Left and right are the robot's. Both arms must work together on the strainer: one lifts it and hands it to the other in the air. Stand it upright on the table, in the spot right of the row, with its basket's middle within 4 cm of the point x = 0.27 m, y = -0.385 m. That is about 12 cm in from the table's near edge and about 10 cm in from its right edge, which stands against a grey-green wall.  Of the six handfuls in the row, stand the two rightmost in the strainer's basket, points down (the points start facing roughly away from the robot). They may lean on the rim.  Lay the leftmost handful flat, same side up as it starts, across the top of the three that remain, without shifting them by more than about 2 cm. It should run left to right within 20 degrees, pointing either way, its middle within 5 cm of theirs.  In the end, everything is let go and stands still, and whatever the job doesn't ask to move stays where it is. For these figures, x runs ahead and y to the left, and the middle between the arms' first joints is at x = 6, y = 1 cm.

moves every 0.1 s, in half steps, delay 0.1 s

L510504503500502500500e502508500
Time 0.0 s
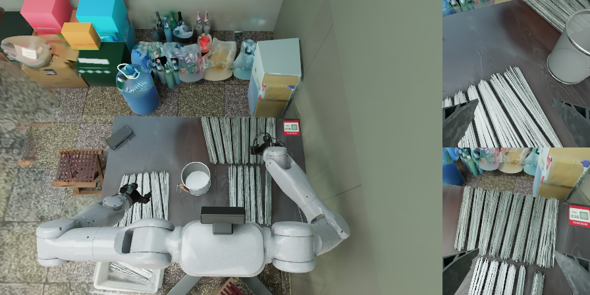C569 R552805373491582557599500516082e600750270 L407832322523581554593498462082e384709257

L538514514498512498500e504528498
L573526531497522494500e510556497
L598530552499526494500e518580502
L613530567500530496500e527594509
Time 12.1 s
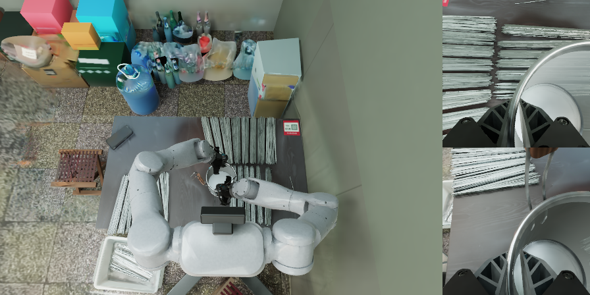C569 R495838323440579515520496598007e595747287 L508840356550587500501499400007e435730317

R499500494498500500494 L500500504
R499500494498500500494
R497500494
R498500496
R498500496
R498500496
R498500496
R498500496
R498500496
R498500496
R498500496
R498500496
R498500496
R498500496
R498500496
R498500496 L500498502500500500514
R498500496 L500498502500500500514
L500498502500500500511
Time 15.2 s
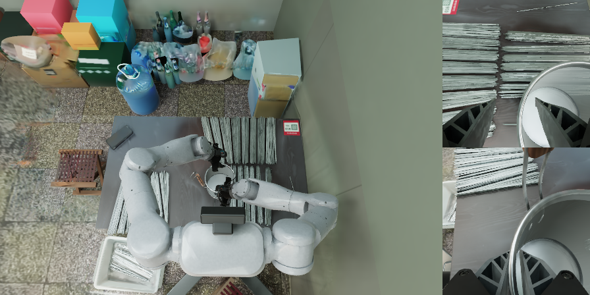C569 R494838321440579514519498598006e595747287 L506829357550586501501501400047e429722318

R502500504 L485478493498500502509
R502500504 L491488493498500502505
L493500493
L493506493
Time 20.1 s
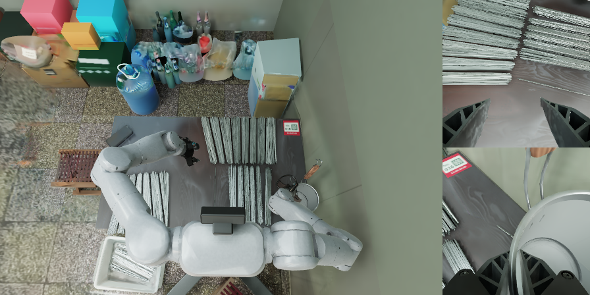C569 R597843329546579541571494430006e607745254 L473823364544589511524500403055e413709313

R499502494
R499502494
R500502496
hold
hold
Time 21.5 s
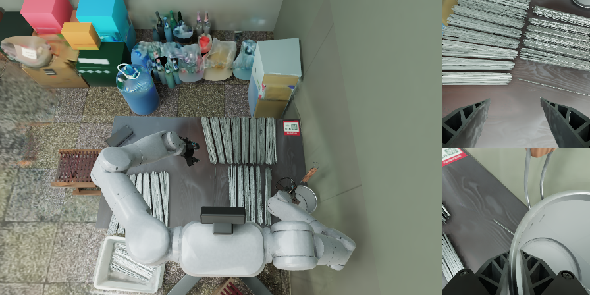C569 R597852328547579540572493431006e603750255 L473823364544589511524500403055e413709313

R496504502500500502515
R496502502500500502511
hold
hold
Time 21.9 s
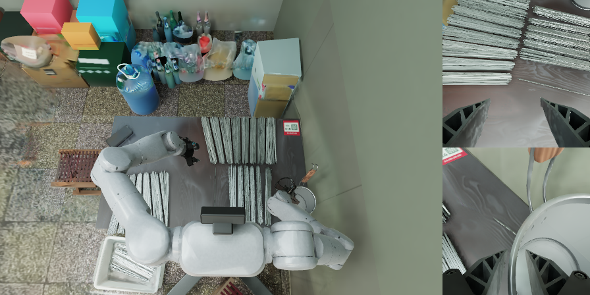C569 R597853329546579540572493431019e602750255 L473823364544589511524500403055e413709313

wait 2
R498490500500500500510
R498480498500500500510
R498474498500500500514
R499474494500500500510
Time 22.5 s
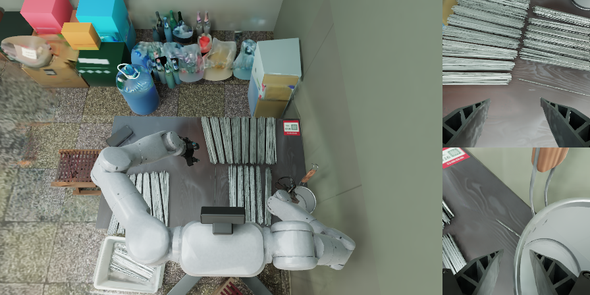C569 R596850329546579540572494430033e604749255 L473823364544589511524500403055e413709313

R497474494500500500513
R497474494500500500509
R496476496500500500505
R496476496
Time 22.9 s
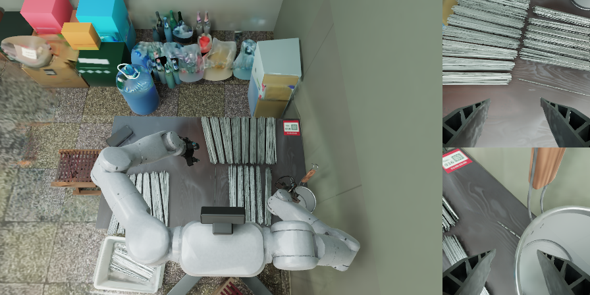C569 R595844329546579541572494431045e606746254 L473823364544589511524500403055e413709313

R494476497
R494476497
R494476497
R494476497
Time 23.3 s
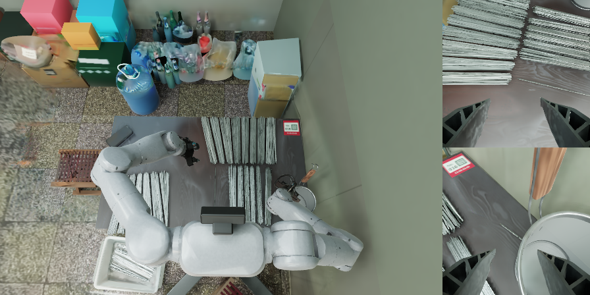C569 R594839329546579541572494430046e607744254 L473823364544589511524500403055e413709313

R496486496
R500496496
R501500494
R500500496
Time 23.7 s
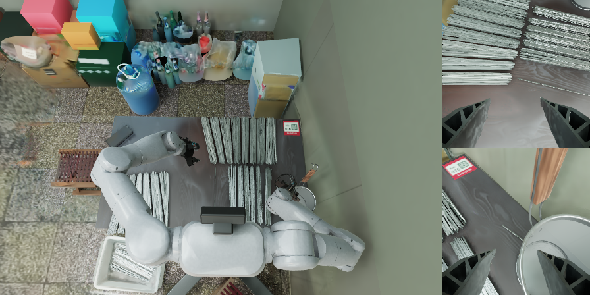C569 R593837329546579541572494431046e608743254 L473823364544589511524500403055e413709313

R500500496
R500500496
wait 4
R498504504502498500500e496504498
R492510519506490499500e489512495
R479520534510480499500e481522488
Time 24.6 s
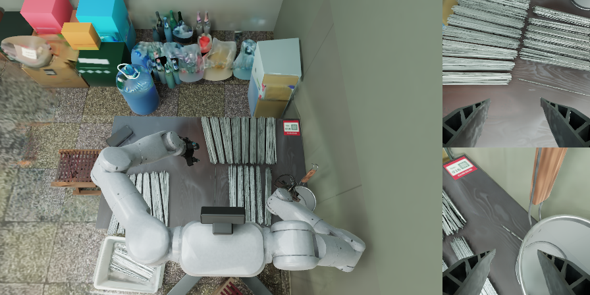C569 R593838331545578544574495433046e607745253 L473823364544589511524500403055e413709313

R466530540514470499500e472530481
R453542535512464501500e463536474
R444554518508460501500e457538468
R436564499504458500500e452538465
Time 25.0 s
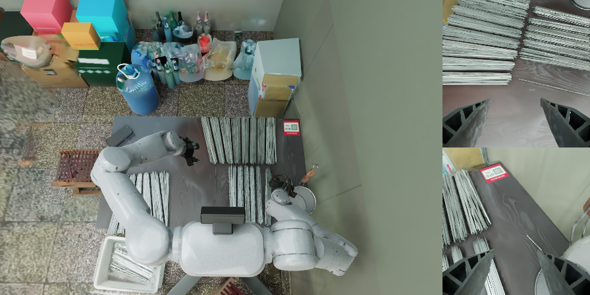C569 R584844340531572563590500456046e601750249 L473823364544589511524500403055e413709313

R431576473496458500500e450536463
R429584453490460503500e450532461
R433582438486464503500e452526463
R441576430484470504500e459520468
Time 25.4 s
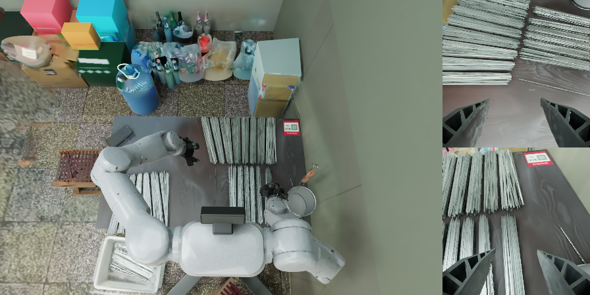C569 R570859333510574566599499486046e593756242 L473823364544589511524500403055e413709313

R453560436486478503500e467514475
R471538457490488503500e478508484
R486516481496496502500e489504493
R496504496
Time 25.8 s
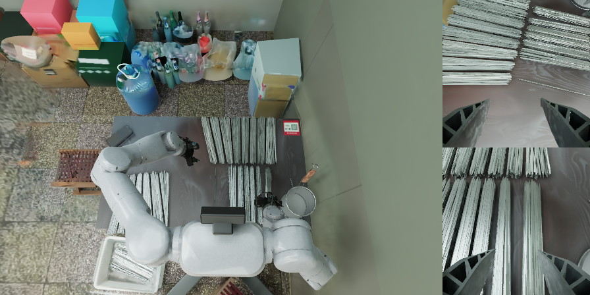C569 R564867324502579562600500497046e588758238 L473823364544589511524500403055e413709313

hold
hold
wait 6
R500512500499498494512
R500522500499498488512
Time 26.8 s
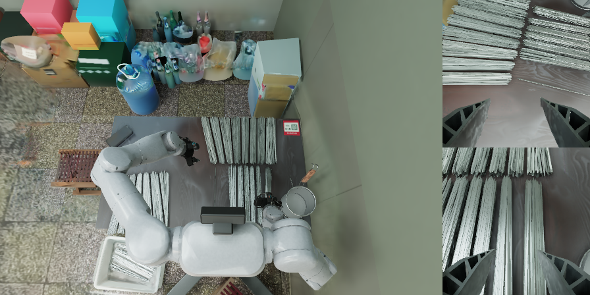C569 R565868324503579562600498498051e587759239 L473823364544589511524500403055e413709313

R496526502499498486519
R494526505501496486514
R496528504501496486520
R496528502501498486514
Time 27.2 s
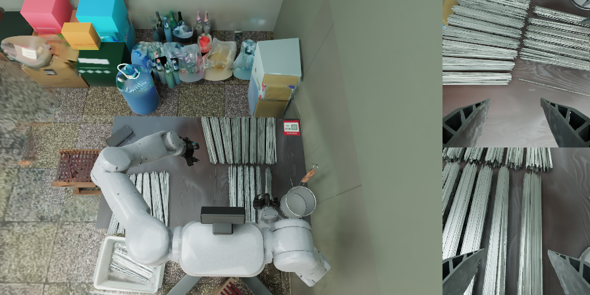C569 R565874324510578561599487500075e582762241 L473823364544589511524500403055e413709313

R494524505500498484507
R492522503500498484500
R492520505499500492500
R492518503
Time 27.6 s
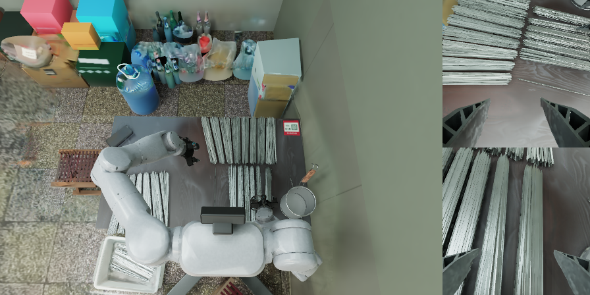C569 R565879323517577561597478501082e577765245 L473823364544589511524500403055e413709313

R496516504
R496516504
R500512504
R506508503
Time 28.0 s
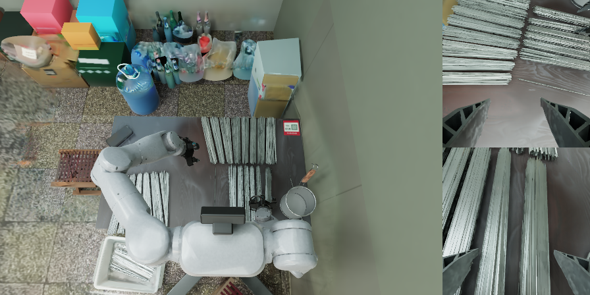C569 R565882324517577561598478501082e575766247 L473823364544589511524500403055e413709313

R510504503
R512500503
R510504503501500510500
R510508503500500522500
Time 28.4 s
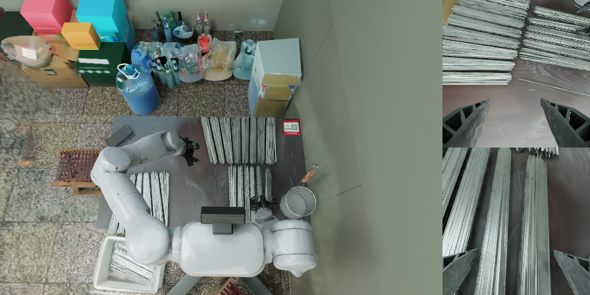C569 R565883324514578562598482501082e575766248 L473823364544589511524500403055e413709313

R514510503501500526500
R515510505501500530500
R512510501498500516460
R500500500500500500460
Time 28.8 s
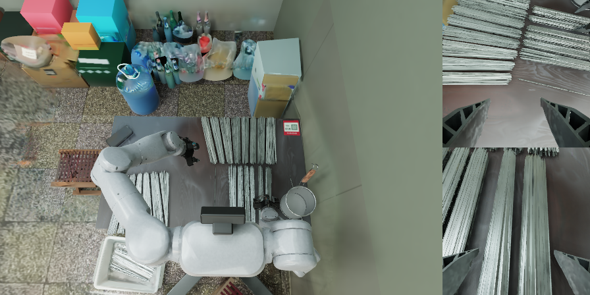C569 R566882326505577564600494500069e577765247 L473823364544589511524500403055e413709313

R500500500500500500460
R504502502500502504460
R516508498498502502463
R512502501500502498479
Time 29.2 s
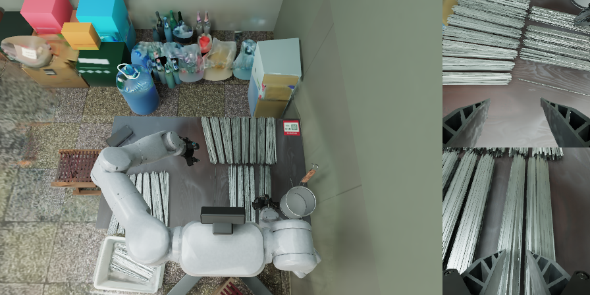C569 R563880326503576565600495501003e577765247 L473823364544589511524500403055e413709313

R518508500
R510502503
R499498506
R499498506
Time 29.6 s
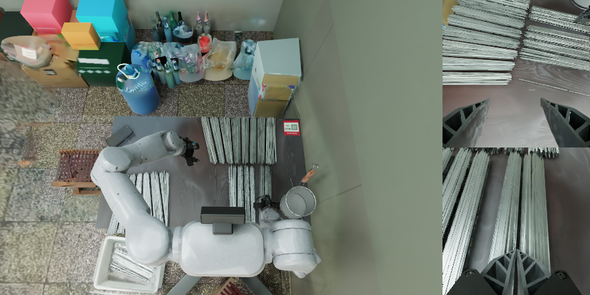C569 R566882325505577564600494500000e578765247 L473823364544589511524500403055e413709313

R499498506
R500498504
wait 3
R502490504498502504500
R504482504497504506500
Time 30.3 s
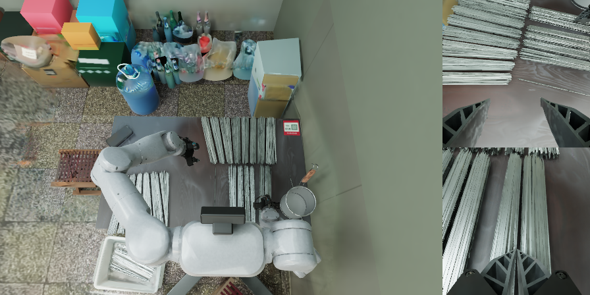C569 R565881326504577564600495499000e578765246 L473823364544589511524500403055e413709313

R512484503497506506514
R514492501495506509512
R510498499497504506540
R508500497498500500540
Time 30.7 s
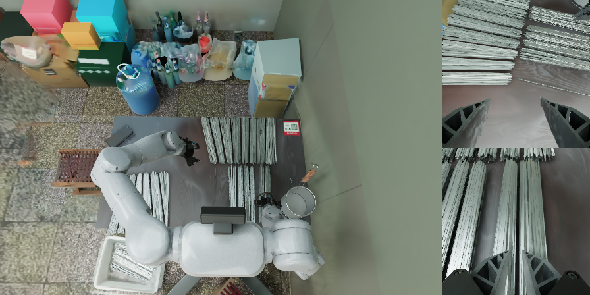C569 R567878327502579562600501495025e580764245 L473823364544589511524500403055e413709313

R503502494498500500540
R501500494500500500539
R501502494500500500526
R503502494500498498511
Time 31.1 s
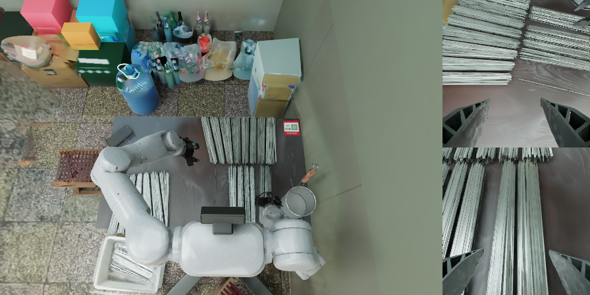C569 R567878327502579562600501495081e581763245 L473823364544589511524500403055e413709313

R502502496
hold
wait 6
R500510500
R500520500
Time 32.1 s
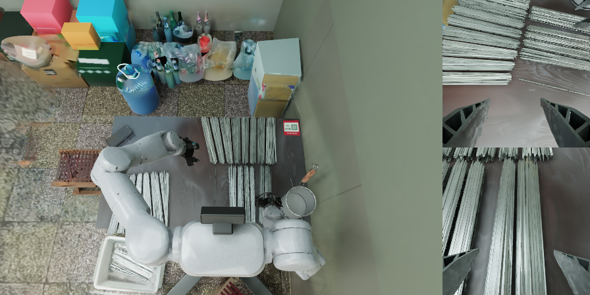C569 R568880326503579561600500496082e580764246 L473823364544589511524500403055e413709313

R496520504
R495518509
R495514507
R495510507
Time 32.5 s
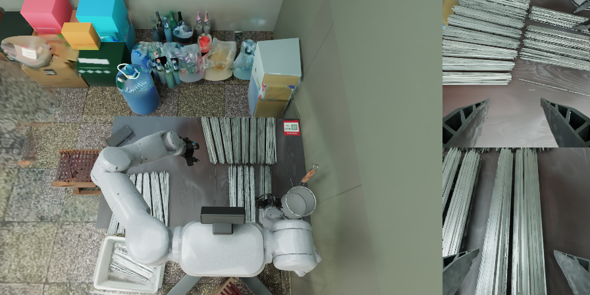C569 R568884325503579561600499496082e578765248 L473823364544589511524500403055e413709313

R495506507
R495504507
R495500507500502502460
R495498507500502502460
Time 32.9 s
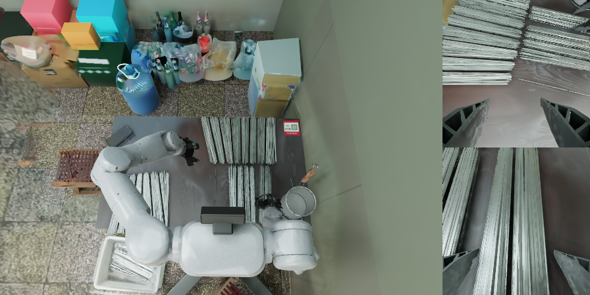C569 R567885325503579561600500496071e576766249 L473823364544589511524500403055e413709313

R499498506500500502460
R499498506500500502460
R499498506500500500460
R498492496
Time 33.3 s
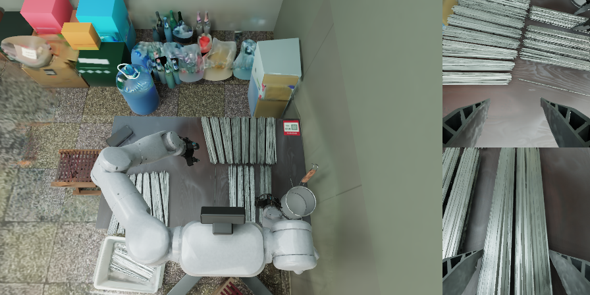C569 R567885326502579561600500496071e577765249 L473823364544589511524500403055e413709313

R497484490
R499478490
R506476495
R506472501
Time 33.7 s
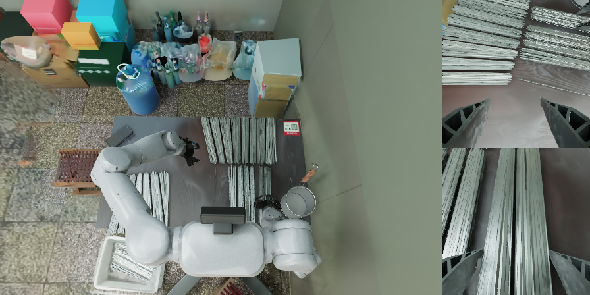C569 R566882324502580560600500496071e579764246 L473823364544589511524500403055e413709313

R504472502
R504472502
R504470502
R504470504
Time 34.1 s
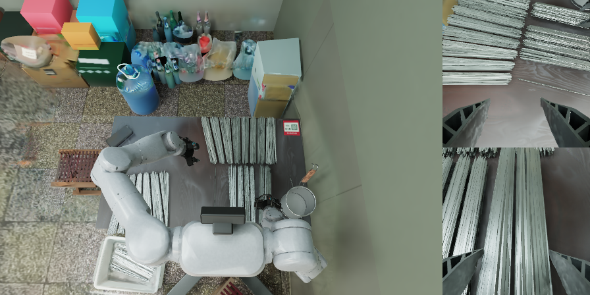C569 R566877323502580560600500496071e582762242 L473823364544589511524500403055e413709313

R504472504
R504482504
R504490504
R504494504
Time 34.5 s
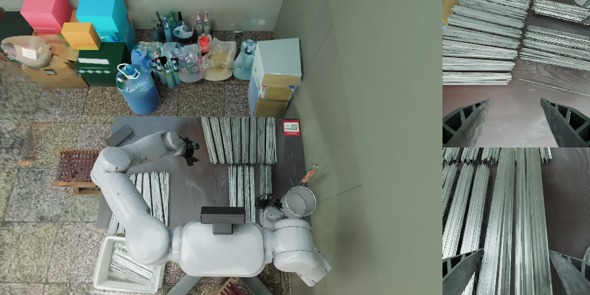C569 R566874323502580560600500496071e584761240 L473823364544589511524500403055e413709313

R505496506
R505496506
R505496506
R502496504
R502496504
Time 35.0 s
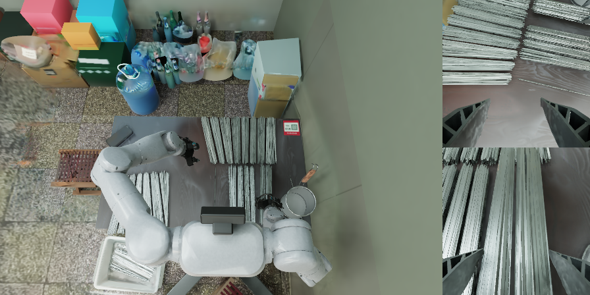C569 R566874323502579561600500496071e585760240 L473823364544589511524500403055e413709313

hold
hold
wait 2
R496494504502502502490e498500498
R488476517509510505490e497500494
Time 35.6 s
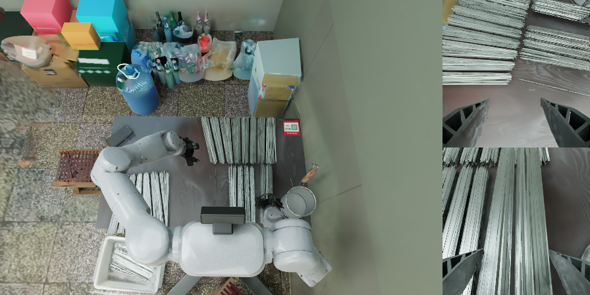C569 R567873324502579561600500495071e585760240 L473823364544589511524500403055e413709313

R477450532517522510490e495500488
R466426544522530516490e494498482
R460408542522540520490e492498477
R463396536523548526490e489496473
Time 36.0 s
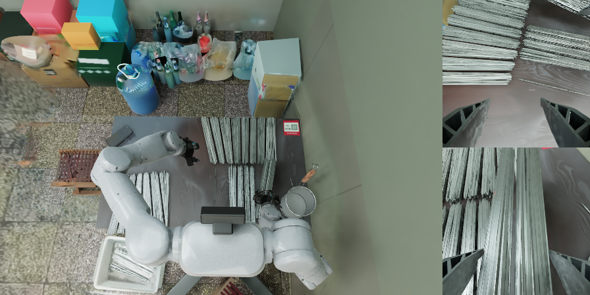C569 R563859332511570570596511473071e584760237 L473823364544589511524500403055e413709313

R466390524519554532490e489494471
R472392505514558535490e491494469
R473396487508558539490e491492467
R469406471502556542490e489490467
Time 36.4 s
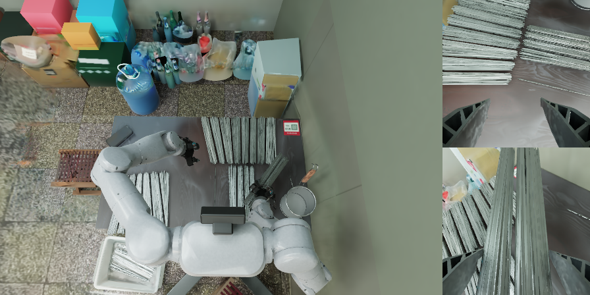C569 R559837333525568569570536439071e582758231 L473823364544589511524500403055e413709313

R468418459496552543490e489490467
R461430454493546545490e489490471
R459440452490540541490e491492475
R459450456491530535490e492492479
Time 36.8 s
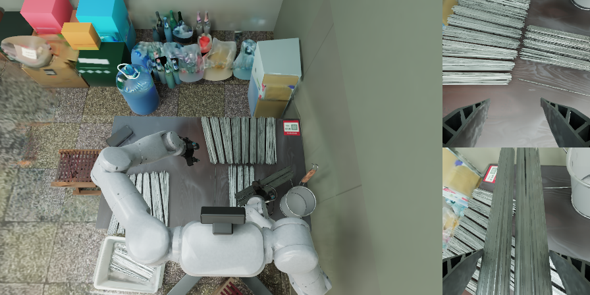C569 R552823323526580555530547417071e581757226 L473823364544589511524500403055e413709313

R465462467493520527490e494494482
R478476480495512515490e495498490
R489488495499504506490e498500496
R494496501
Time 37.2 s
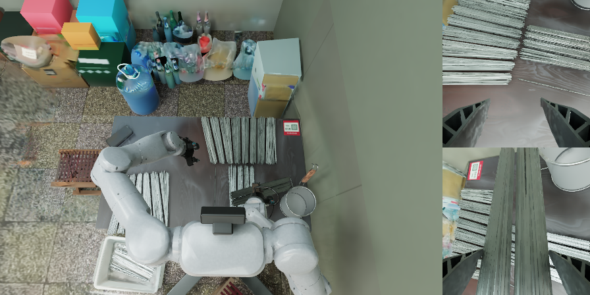C569 R548818318521585549515547413071e580756223 L473823364544589511524500403055e413709313

R496500500
hold
R496498502
R496498502
hold
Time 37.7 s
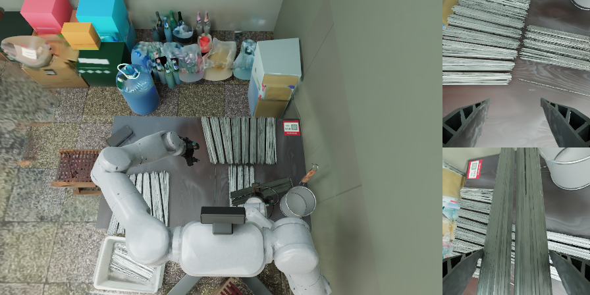C569 R548818318521585549515546413071e580756223 L473823364544589511524500403055e413709313

hold
R508500499498508502490
R518500498495516507490
R526500497493522509490
R528496499493522509490
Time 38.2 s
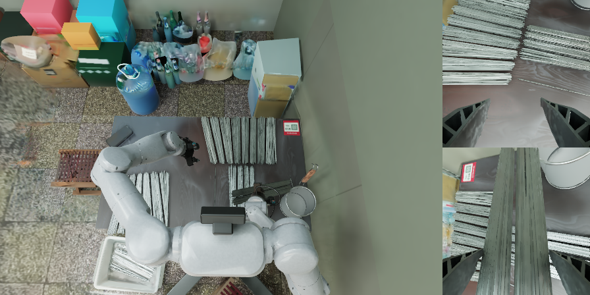C569 R551818317522587544506544410071e579756223 L473823364544589511524500403055e413709313

R528496501493520511490
R528496503495520511490
R530496503495518509490
R528496503495516511490
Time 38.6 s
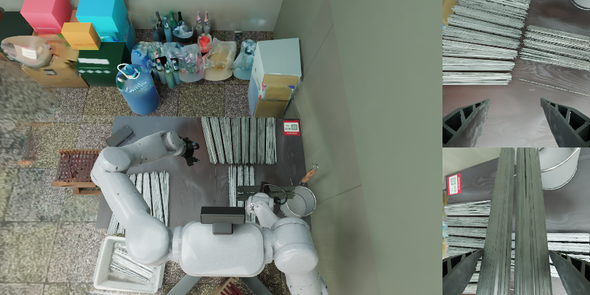C569 R556818317520591536490538408071e578757223 L473823364544589511524500403055e413709313

R530494503497514510490
R532494503497514510490
R530498499497512510490e495498492
R530498499497512510490
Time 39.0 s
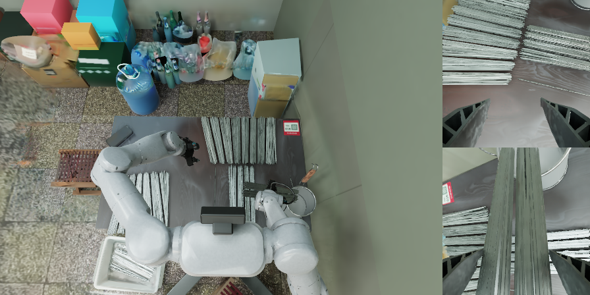C569 R562817317516593532479535409071e578756223 L473823364544589511524500403055e413709313

R530498497497510512490
R530498499499510512490
R532498501499510510490
R532500499499510512490
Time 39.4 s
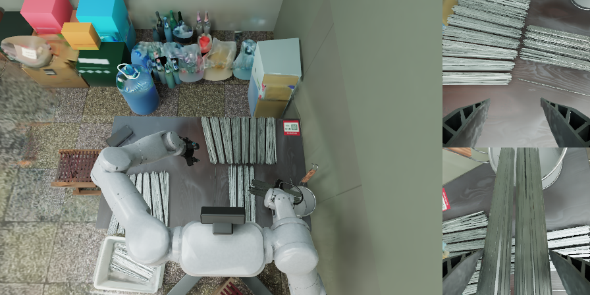C569 R567817318510595531469532410071e577756221 L473823364544589511524500403056e413709313

R532502499501508512490
R534504497501508512490e513488491
R532504497499510512490e515488492
R536504496501508510490
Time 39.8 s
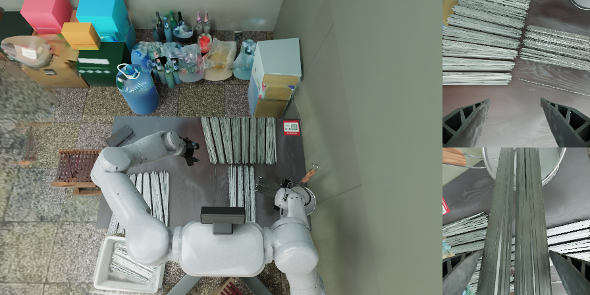C569 R572817318502595531460529413071e578754219 L473823364544589511524500403056e413709313

R534504501503508512490
R532508497501508512490
R530510497503510512490
R530510499503510514490
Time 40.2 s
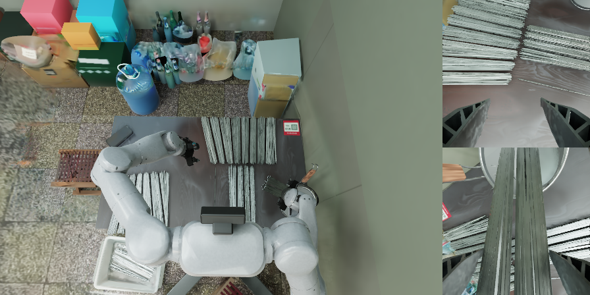C569 R578817318496594534454529416071e577754218 L473823364544589511524500403056e413709313

R530512497503510514490e496498496
R530512499503510514490
R528514497503510514490
R528516497503512512490
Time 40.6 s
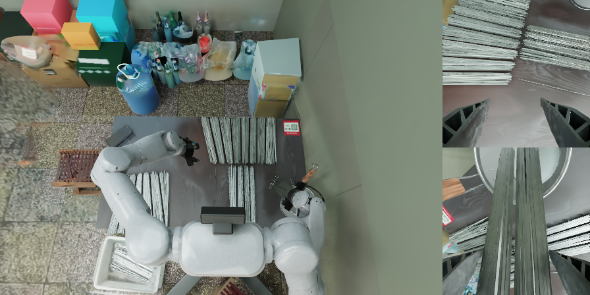C569 R584820318488592537446526420071e576754217 L473823364544589511524500403056e413709313

R526518499503514512490
R522518502505514514490
R520520502505514512490
R520520502503514512490
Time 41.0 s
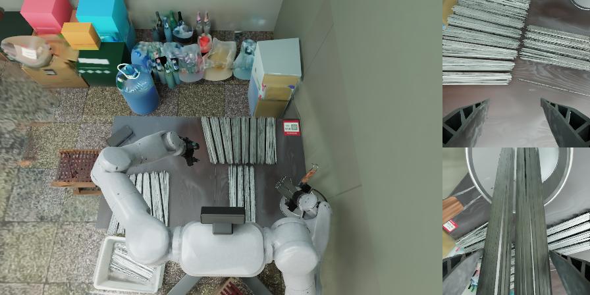C569 R589823318485590542437524426071e573755218 L473823364544589511524500403056e413709313

R516522502503514512490
R518522502505516510490
R514524501503516510490
R512524501501516510490
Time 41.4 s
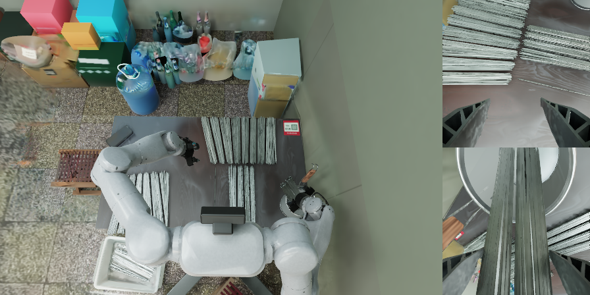C569 R592828318484588545428520434071e570757219 L473823364544589511524500403056e413709313

R510524503503516510490
R510526501503518510490
R508526499501518510490
R506526501501516508490
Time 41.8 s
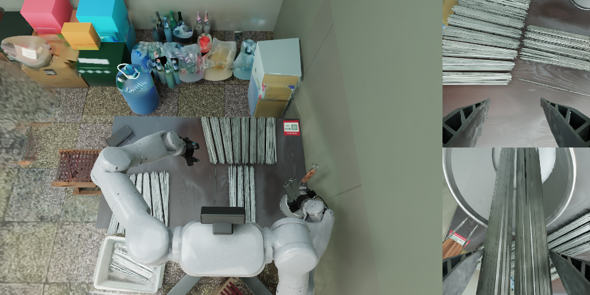C569 R594833318484586548419517443071e567759220 L473823364544589511524500403056e413709313

R506522503501514506490
R504520502501514506490
R502518502501514506490
R502518502501512506490
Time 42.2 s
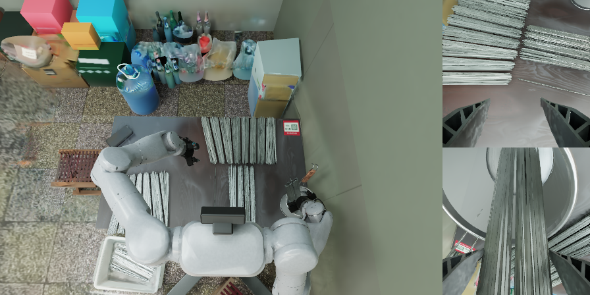C569 R596838317487586549414514452071e564760222 L473823364544589511524500403056e413709313

R500510502500506504514
R500502502500502502512
R498498504500500502510
hold
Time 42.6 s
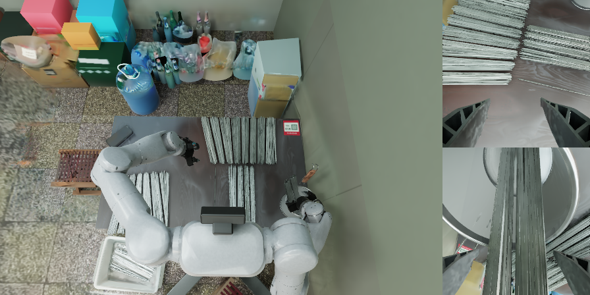C569 R596839318487586550412514454082e563761223 L473823364544589511524500403056e413709313

hold
R498502498
hold
R501494494
